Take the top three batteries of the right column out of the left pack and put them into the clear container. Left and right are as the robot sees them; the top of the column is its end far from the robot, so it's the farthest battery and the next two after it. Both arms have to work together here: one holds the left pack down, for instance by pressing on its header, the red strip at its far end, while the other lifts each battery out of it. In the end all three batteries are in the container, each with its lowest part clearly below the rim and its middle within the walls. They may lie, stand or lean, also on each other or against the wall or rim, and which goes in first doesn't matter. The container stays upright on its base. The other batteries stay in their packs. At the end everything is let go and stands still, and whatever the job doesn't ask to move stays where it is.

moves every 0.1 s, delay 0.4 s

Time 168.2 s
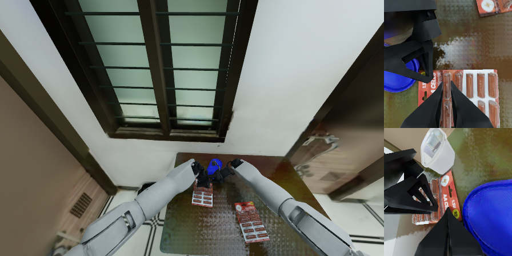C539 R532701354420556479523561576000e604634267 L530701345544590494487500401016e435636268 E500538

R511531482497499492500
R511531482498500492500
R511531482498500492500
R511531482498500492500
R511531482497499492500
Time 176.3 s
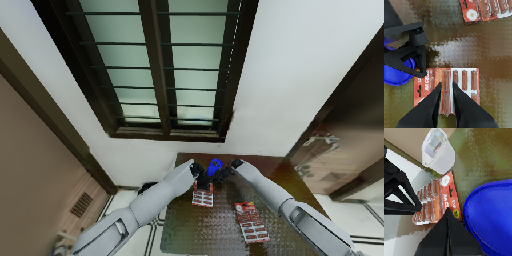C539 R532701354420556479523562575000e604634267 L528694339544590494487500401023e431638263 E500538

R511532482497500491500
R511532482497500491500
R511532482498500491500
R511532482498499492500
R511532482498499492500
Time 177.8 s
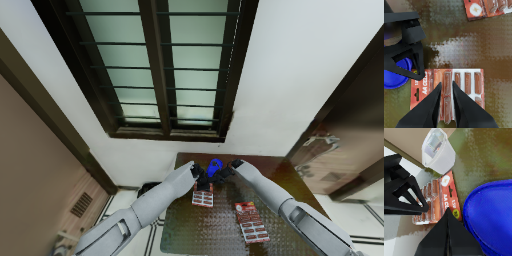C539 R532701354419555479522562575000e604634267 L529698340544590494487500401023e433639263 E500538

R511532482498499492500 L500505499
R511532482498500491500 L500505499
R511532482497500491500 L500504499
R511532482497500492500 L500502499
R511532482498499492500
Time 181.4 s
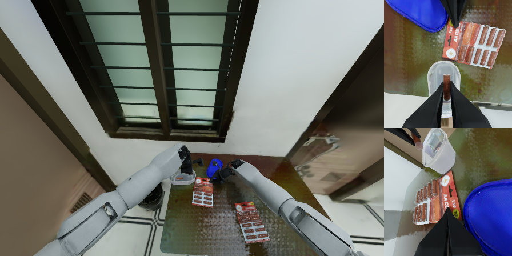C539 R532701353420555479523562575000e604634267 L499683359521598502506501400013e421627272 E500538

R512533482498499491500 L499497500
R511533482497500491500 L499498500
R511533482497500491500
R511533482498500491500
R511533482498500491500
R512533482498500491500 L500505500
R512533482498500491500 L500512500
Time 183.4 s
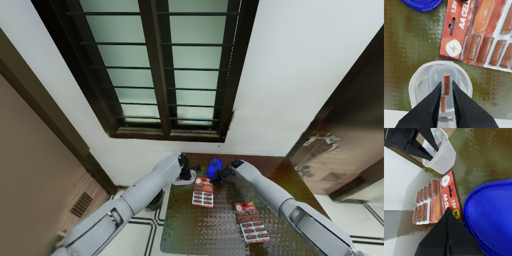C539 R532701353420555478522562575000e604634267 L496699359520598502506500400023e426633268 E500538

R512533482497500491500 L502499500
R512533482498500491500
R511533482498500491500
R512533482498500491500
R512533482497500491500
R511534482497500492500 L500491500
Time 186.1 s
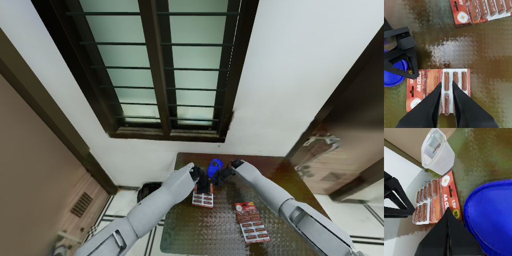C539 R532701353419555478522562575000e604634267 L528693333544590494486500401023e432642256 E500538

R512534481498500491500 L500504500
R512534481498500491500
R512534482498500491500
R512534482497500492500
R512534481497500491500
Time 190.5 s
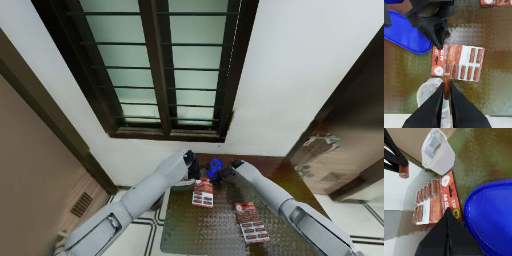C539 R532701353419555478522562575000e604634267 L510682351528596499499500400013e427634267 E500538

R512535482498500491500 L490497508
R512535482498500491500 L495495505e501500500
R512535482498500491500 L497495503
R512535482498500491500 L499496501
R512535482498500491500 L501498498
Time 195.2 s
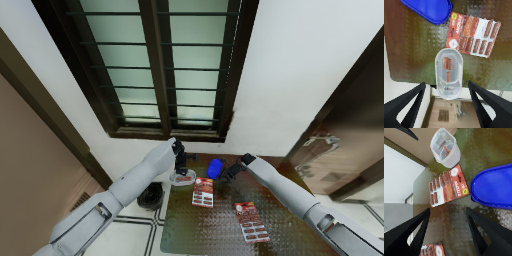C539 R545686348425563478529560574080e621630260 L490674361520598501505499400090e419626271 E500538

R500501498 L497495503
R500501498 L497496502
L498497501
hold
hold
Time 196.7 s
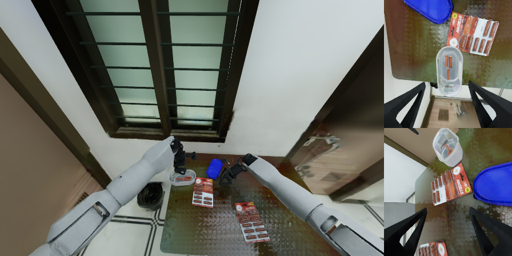C539 R546685347425562477528561574089e622629259 L489672361521598501506499400090e417625271 E500538

hold
hold
hold
hold
hold
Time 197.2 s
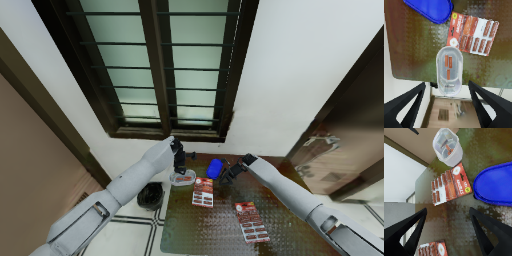C539 R546685347425562477528561574089e622629259 L489672361521598501506499400090e417625271 E500538

done
